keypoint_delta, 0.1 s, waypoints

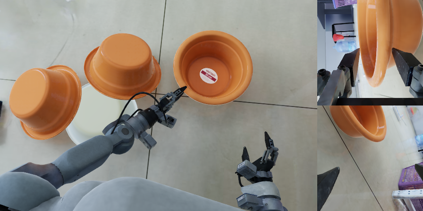R 312 988 134, 4 42 91, 44 -82 36, 101. L 89 1070 324, 74 21 64, -16 98 -15, 45. Camera 1196, 0 97 24, 100 0 0

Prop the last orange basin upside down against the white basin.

R501500500496504497498497503 L508506509506460507493548494
